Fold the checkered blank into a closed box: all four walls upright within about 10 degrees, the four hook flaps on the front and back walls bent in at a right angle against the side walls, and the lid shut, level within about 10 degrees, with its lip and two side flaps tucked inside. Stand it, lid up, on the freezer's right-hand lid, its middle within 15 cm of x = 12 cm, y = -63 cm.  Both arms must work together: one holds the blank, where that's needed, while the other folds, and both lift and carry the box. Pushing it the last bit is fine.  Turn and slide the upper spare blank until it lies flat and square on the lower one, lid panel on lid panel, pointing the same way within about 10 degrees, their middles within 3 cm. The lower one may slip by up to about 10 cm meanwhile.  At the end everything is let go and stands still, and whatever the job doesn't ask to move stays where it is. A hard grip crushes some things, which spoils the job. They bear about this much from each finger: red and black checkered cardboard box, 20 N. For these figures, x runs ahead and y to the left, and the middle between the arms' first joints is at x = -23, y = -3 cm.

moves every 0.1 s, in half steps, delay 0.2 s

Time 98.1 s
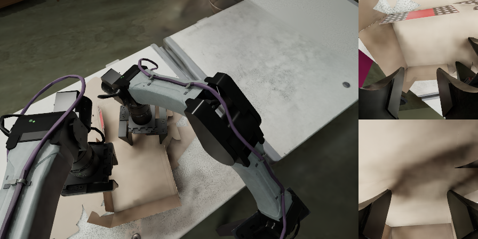C562 R474672320499600500600501507086 L461642287493600499487500599051

R527490492497510498500
R523488497498506499500
R514488499498502499500
R510488503497498498500
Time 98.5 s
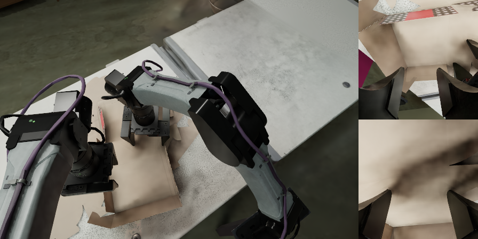C562 R476672319499600500600501502086 L461642287493600499487500599051

R508488502
R510488503
R510488503
R508490502
R500500500500500500500
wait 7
R500504500
R500512500
R501516498
R503520499
R508522493
R513522489
R521520482
R529520477
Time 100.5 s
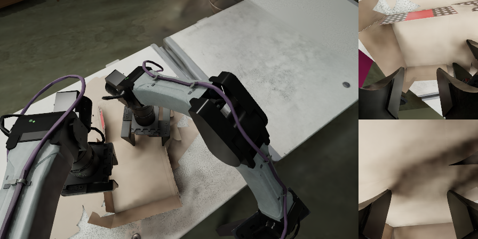C562 R476672319498600501600502502086 L461642287493600499487500599051

R537518470
R545518465495500493500
R541518468493500492500
R541518468491500491500
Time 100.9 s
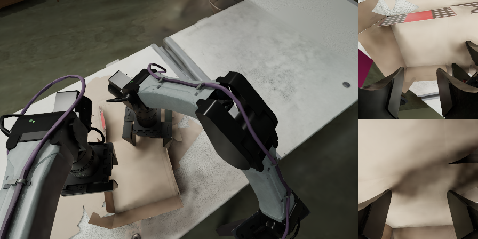C562 R477671318495600504600505502086 L461642287493600499487501599051

R538516469491500491500
R539516467492500489500
R538514469492500489500
R538514469491500491500
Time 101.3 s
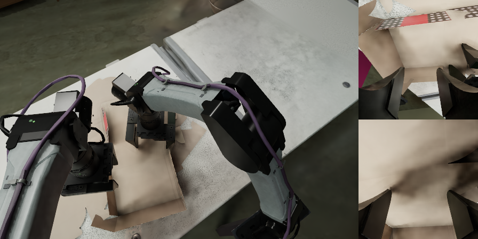C562 R479671316494600504600506502086 L461642287493600499487501599051

R535512474491500491500
R533512475493500492500
R522510480493500492500
R518510485493500492500
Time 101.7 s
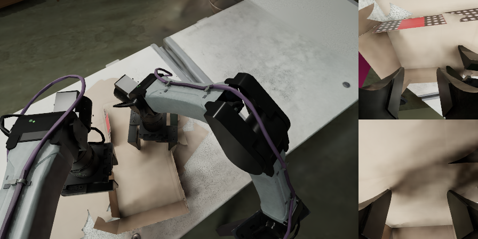C562 R480671315495600504600505502086 L461642287493600499487501599051

R513510489493500492500
R513510489493500492500
R513510489493500492500
R513512489493500492500
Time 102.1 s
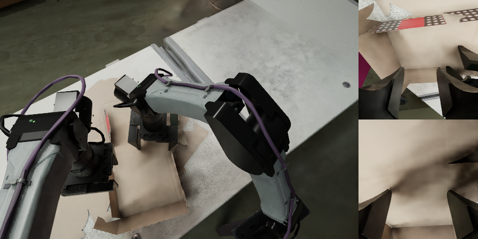C562 R480671315495600503600505502086 L461642287493600499487501599051

R513512489493500492500
R513512489495500493500
R513512489495500493500
R515514490495500493500
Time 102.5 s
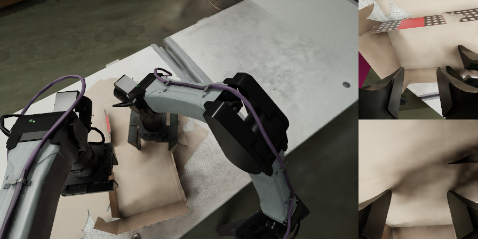C562 R480671315496600503600504502086 L461642287493600499487501599051

R515514490495500493500
R515514490495500493500
R515516490495500493500
R515516490495500493500
R513516489495500493500
R513518489495500493500 L526504487499504497492
R515518490495500493500 L553508475500508496492
R515518490495500493500 L577510465502512497495
R515520490495500493500 L566492480509508496500
R515520490495500493500 L563478485516506495500
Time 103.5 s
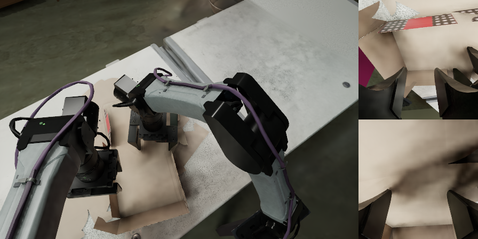C562 R480671315496600503600504502086 L465646283494600493490506599043

R515520490495500493500 L565478486519504495500
R515520490495500493500 L575486476515506494500
R513520489495500493500 L566484484515504494500
R513522489495500493500 L564486488515502494500
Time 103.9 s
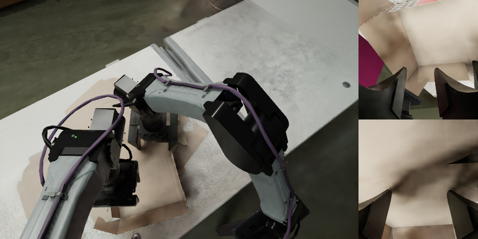C562 R480671315496600503600504502086 L476648278495600494498506600043

R513522489495500493500 L565490486516502493500
R515522490495500493500 L573492481514504492500
R515522490495500493500 L561486488514502492500
R515522490495500493500 L547494506513496493500
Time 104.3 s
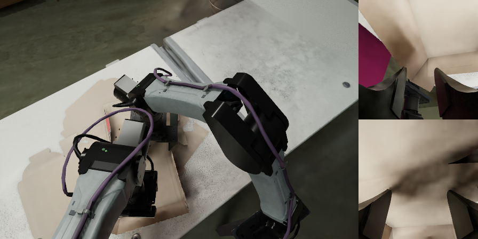C562 R480671315496600503600504502086 L486650273497600494503506600043

R515522490495500493500 L537500516512494495500
R515522490495500493500 L533506519512494495500
R515522490495500493500 L528508516509496496500
R513522489495500493500 L526506515506496497500
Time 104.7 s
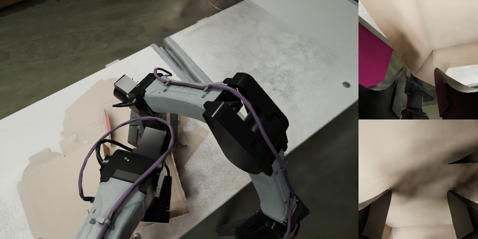C562 R481671315496600503600504502086 L493651272498600497505503600043

R513522489495500493500 L526504515505496498500
R515524490495500493500 L527502513504496497500
R515522490495500493500 L523498515505496498500
R515524490495500493500 L522494517506496497500
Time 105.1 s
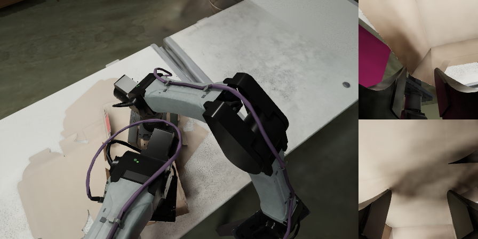C562 R481671315496600503600504502086 L496653273499600498505502600043

R515524490495500493500 L525490521506496497500
R515522490495500493500 L527488522508496498500
R513524489495500493500 L522486522508496498500
R513524489495500493500 L517484519509496496500
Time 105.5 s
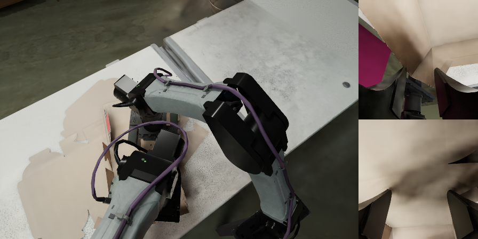C562 R481671315496600503600504502086 L498654273498600497505503600043

R515524490495500493500 L513484518509496496500
R515524490495500493500 L513484518509498496500
R515524490495500493500 L511484518508498498500
R515524490495500493500 L511484518508498498500
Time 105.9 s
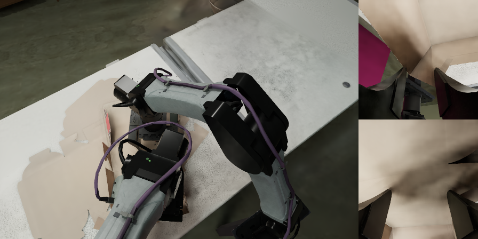C562 R481671315496600503600504502086 L500654273498600497504503600043

R515524490495500493500 L509486517506498497500
R513524489495500493500 L508490511
R513522489495500493500 L503494506
R515522490495500493500 L503498502
R515522490495500493500
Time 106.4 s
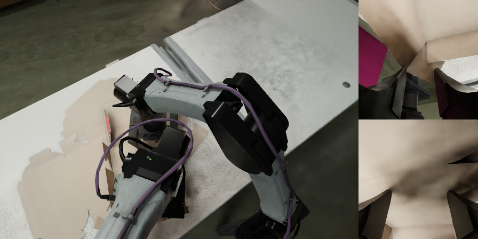C562 R481671315496600503600504502086 L501653275499600500503500600043

R515524490495500493500
R513522489495500493500
R515522490495500493500
R515522490495500493500
R515522490495500493500 L482488495
R513522489495500493500 L466478488
R513522489495500493500 L449474465504498500500
R515522490495500493500 L433472440508496502500
R515522490495500493500 L425478417507496504500
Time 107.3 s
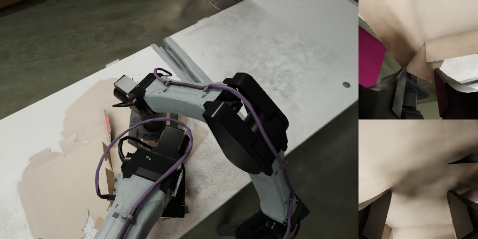C562 R481671315496600503600504502086 L500652275500600501502499600043

R515522490495500493500 L442488436506498506500
R513522489495500493500 L442500440506498506500
R515522490495500493500 L436508434505496507500
R515522490495500493500 L424508423507494508500
